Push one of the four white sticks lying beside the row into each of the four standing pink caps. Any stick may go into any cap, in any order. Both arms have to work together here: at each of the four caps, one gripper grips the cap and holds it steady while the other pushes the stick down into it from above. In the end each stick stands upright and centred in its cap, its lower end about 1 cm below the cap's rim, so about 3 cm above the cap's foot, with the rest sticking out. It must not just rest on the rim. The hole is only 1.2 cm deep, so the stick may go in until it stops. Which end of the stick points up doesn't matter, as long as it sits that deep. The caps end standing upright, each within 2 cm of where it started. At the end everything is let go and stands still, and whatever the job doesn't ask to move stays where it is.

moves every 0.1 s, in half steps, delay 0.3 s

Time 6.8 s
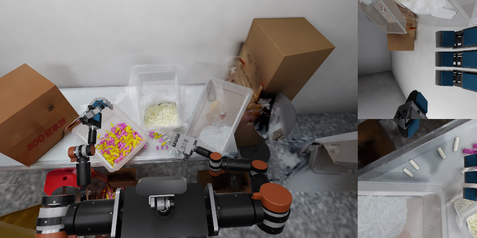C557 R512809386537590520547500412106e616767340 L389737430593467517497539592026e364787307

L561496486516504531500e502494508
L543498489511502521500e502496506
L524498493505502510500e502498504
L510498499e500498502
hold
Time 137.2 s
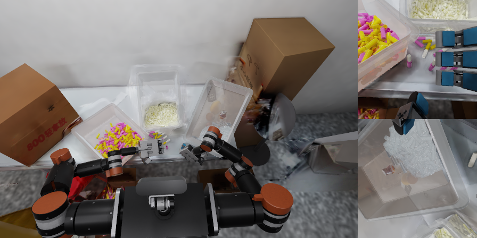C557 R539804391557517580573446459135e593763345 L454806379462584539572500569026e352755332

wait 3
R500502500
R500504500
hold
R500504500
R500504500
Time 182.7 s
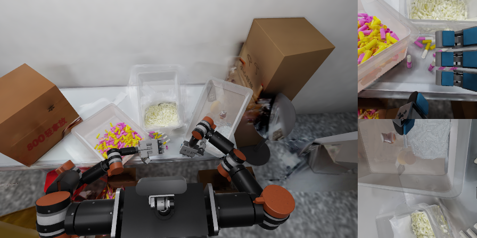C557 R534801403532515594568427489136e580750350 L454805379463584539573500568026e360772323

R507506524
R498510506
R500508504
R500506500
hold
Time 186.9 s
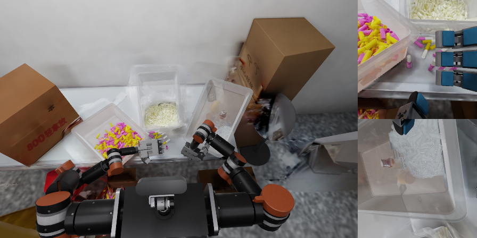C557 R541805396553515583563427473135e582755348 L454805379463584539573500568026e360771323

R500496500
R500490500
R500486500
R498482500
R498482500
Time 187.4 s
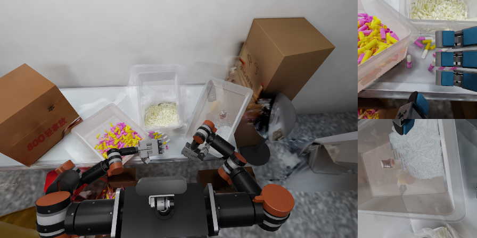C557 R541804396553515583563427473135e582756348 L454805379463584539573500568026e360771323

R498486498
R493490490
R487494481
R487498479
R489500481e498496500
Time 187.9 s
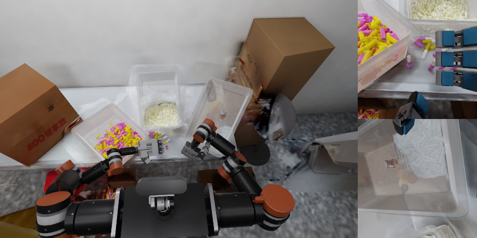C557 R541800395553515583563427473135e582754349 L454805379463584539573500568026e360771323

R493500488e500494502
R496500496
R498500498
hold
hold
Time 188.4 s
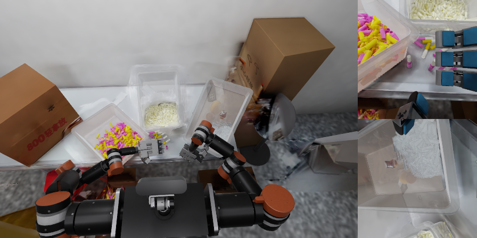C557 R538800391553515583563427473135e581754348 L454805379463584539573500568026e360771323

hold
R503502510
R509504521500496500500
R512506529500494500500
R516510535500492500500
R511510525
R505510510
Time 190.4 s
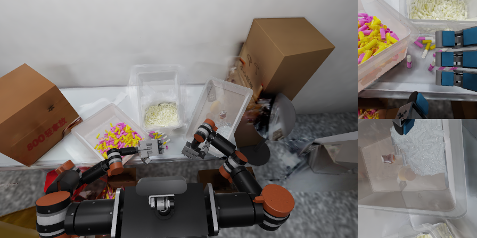C557 R541804398549515586564427476135e583754349 L454805379463584539573500568026e360771323

R500504500
R500506500
R500506500
R502504500
R500500500
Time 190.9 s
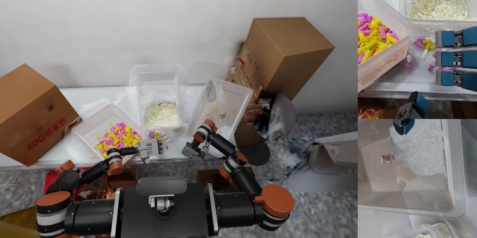C557 R541804398549515586564427476135e583754349 L454805379463584539573500568026e360771323

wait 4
R502502500
R502504500
R502502496
R503500490
R503502490
R502502494
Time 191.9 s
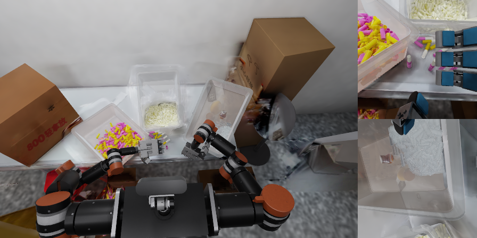C557 R541805397549515586565427476135e584755348 L454805379463584539573500568026e360771323

hold
hold
R500494500
R500490500
R500486500
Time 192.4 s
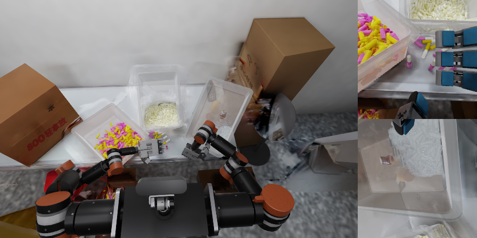C557 R541805396549515586565427476134e584756348 L454805379463584539573500568026e360771323

R500482500
R498482500
R498484498
R493490488
R489494479
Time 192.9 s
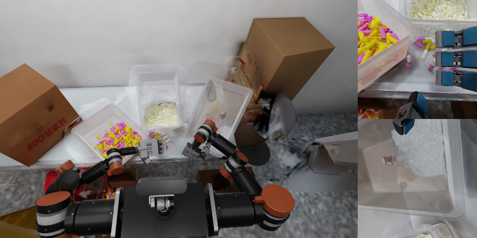C557 R542802396549515586564427476135e584754349 L454805379463584539573500568026e360771323

R487498475
R487500477
R491500485
R494500492
R498500496
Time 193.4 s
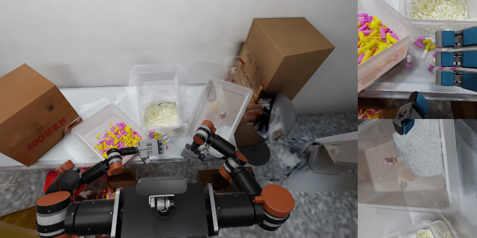C557 R540800392549515586564427476135e583754349 L454805379463584539573500568026e360771323

hold
hold
hold
R499502490499496512460
R495500480499492524460
R496502470498490534460
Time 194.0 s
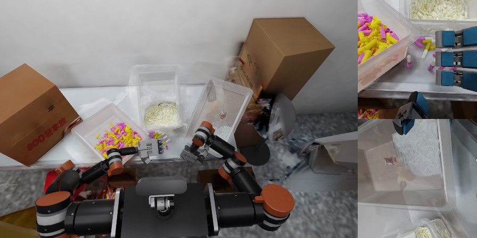C557 R538800390549515586564427476135e584756348 L454805379463584539573500568026e360771323

R494504462497486542460
R496522464497486544470
R496540468497488544472
R497574476496490538500
R499600482496490534505
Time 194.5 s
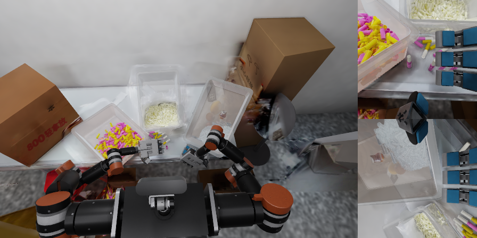C557 R536802382531530590587453486025e598768340 L454805379463584539573500568026e360771323

R501610482496492534500
R501612484494492534500e550546409
R500594492494494530500e532528436
R504576504495496524500
R501550514497496518500
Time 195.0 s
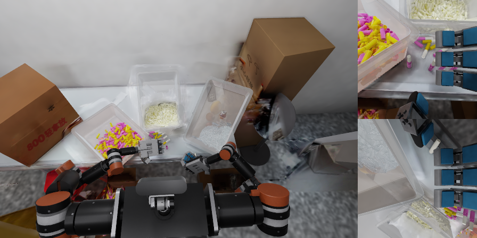C557 R533825378507538592599486498014e613785321 L454805379463584539573500568026e360771323

R501530520497496514500
R501512512498498508500
hold
hold
hold
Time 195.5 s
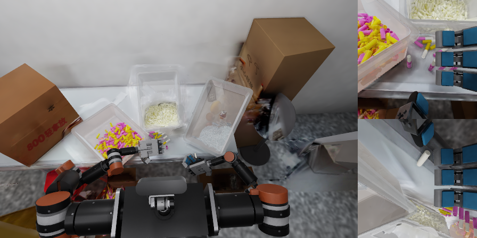C557 R534837381498540591600501502014e615789313 L454805379463584539573500568026e360771323

hold
R496502504
R494504508
R491504511
R491506513
R493504514
R497500512
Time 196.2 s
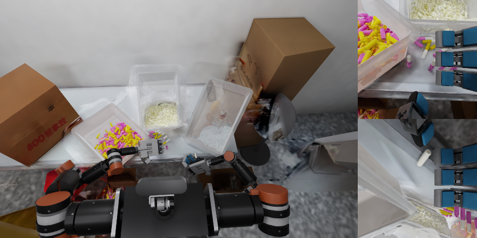C557 R533838382498541591600502502014e614788314 L454805379463584539573500568026e360771323

R497500510
R498500508
R498500506
R500500504
hold
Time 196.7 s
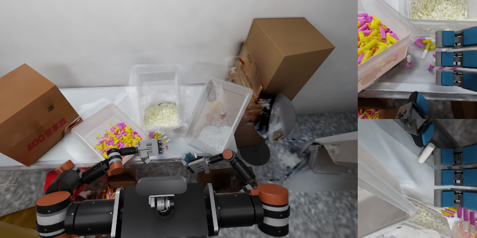C557 R532838385498541591600502502014e612788316 L454805379463584539573500568026e360771323

hold
hold
hold
R500500502500500500491
R500500502500500500491
hold
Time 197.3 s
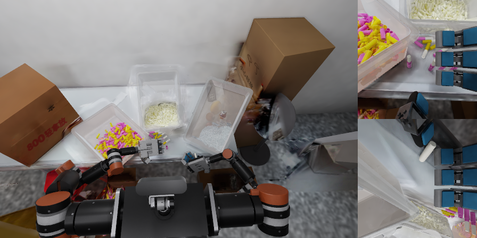C557 R532838386498541591600502502014e612787317 L454805379463584539573500568026e360771323

R500500500500500500506
hold
hold
hold
hold
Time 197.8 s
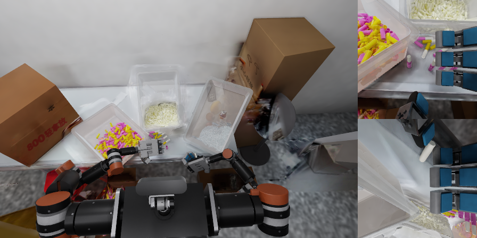C557 R532838386498541591600502502003e612787317 L454805379463584539573500568026e361772323

R500494498 L521512517500494498500
R500488496 L540522534500488496500
R501468490490510505500 L559532550498482492500
R501448484479518513500 L572540562499478490500
R501444488475524519500 L578542563499478490500
R500448492471528520500 L578542563499478490500
R498458498469528520500 L563538550498480492500
R498466504469528520500 L550536537498484492500
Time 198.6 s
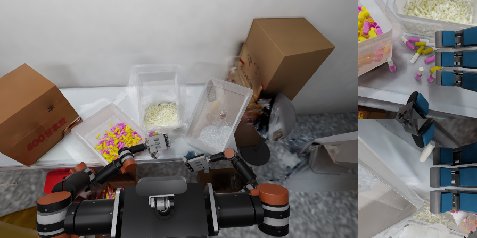C557 R532830383503551586599508491003e613788316 L467813393462586534561496579026e378775321

R498470506469528520500 L527536520498490494500e534482506
R496472508467528520500 L508532504498494498500
R496472508467530520500 L500518500
R498470508469530520500 L502504498
R498470508469528520500
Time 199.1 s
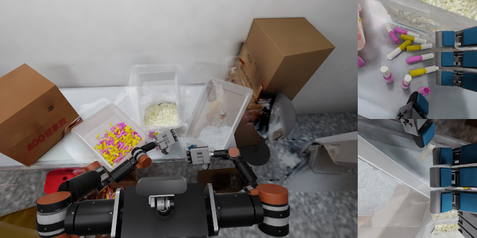C557 R531820383512576564590519461003e613789314 L479823403463589528549493587026e396772321

R496472508469528520500
R496472508469528520500
R498472506469528520500
R498472506469530520500
R498472508469530520500
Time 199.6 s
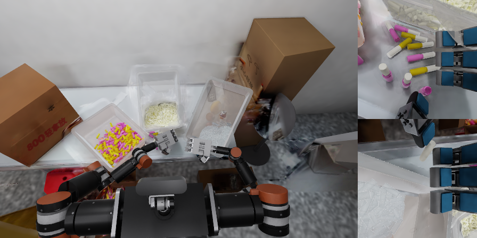C557 R530812385509594533571517432003e611790311 L479825403463589527548493587026e397772321

R498472508469528520500
R498474506469528520500e518498493 Le492496508
R498474506469530520500e526496496 Le492496508
R500476506469528518500
R500474508469528518500
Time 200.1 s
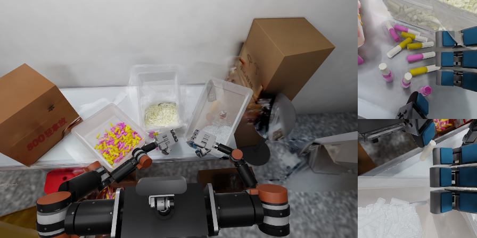C557 R529804387494600501546504411003e612791309 L480825403463589527548493587026e397772321

R500474508469528518500
R500478506475524515500
R502482506481518511500
R502488506488514507500
R500490506492510506500
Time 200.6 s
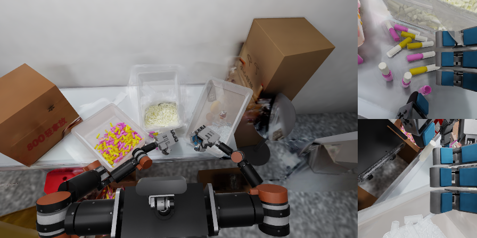C557 R528797388471592474522480405003e620789310 L480825403463589527548493587026e396771322

R500494502496504502500
hold
hold
hold
hold
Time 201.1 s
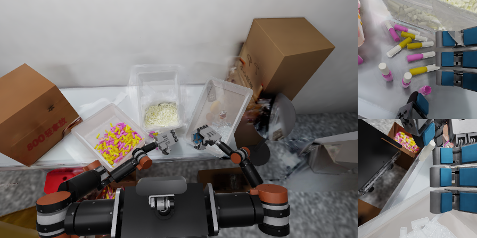C557 R529794389464588469514472405003e619790309 L480825403463589527548493587026e396771322

L500506500
L500512500
L502516500
L502518500
L502518502
L502516504
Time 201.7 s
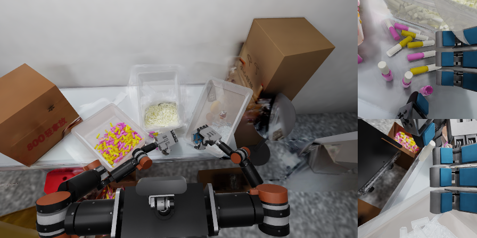C557 R529794389464588469514472405003e619790309 L479827403463589527548493587027e396770323

L504508506
L504504506
L504502506
L502502504
hold
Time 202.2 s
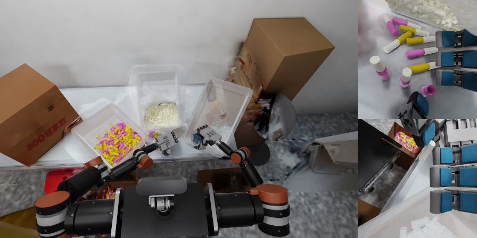C557 R529794389464588469514472405003e619790309 L480831404463589527548493587027e397766326

hold
hold
hold
L500500500500500500483
L500500500500500500483
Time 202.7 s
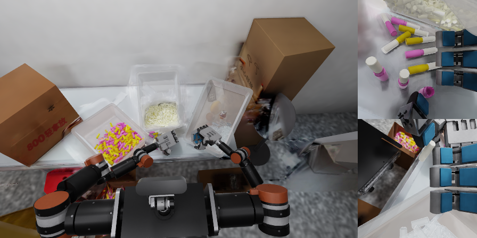C557 R529794389464588469514472405003e619790309 L480831405463589527548493587027e397763328

hold
hold
hold
hold
hold
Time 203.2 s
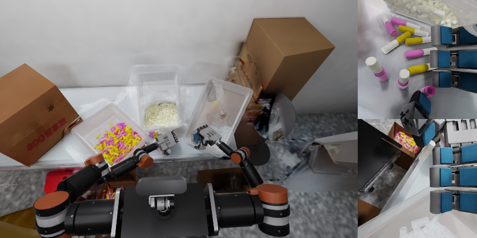C557 R529794389464588469514472405003e619790309 L480831405463589527548493587011e397763328

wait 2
L500494500
L500490500
L505484484492506506500
L510478469485512513500
L517484453483518519500
L524496439479526523500
L527496454496528500500
